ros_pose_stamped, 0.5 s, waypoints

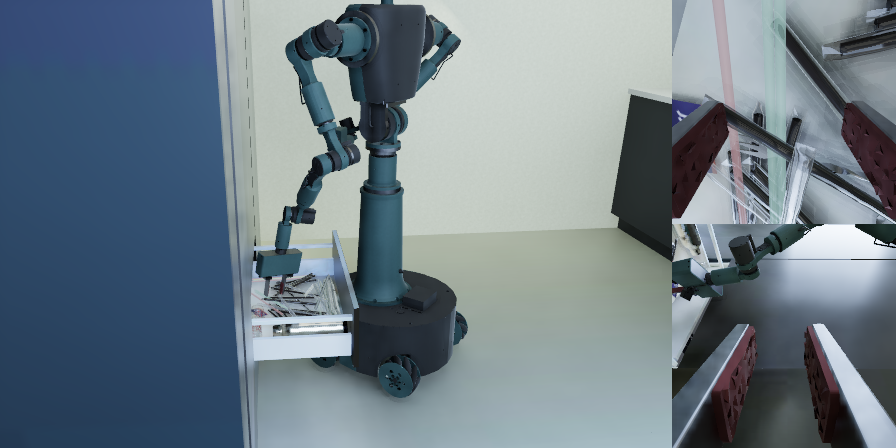R 320 -55 417, -28 96 -1, -1 0 100, 21. L 222 411 44, 13 13 -98, -31 -94 -17, 51. Base. Camera -982 1769 943, 54 -77 -34, -82 -57 0
right_pose: {position: {x: 0.3198, y: -0.0553, z: 0.4170}, orientation: {x: 0.104, y: -0.701, z: -0.699, w: 0.096}}
right_gripper: {position: 0.0208}
left_pose: {position: {x: 0.2222, y: 0.4113, z: 0.0437}, orientation: {x: -0.982, y: 0.162, z: -0.053, w: 0.077}}
left_gripper: {position: 0.0514}
base: {forward: 0.0000, left: 0.0000, turn_left: 0.000}

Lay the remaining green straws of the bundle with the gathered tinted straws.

right_gripper: {position: 0.0203}
left_pose: {position: {x: 0.2246, y: 0.4139, z: 0.0437}, orientation: {x: -0.983, y: 0.156, z: -0.057, w: 0.081}}
left_gripper: {position: 0.0206}
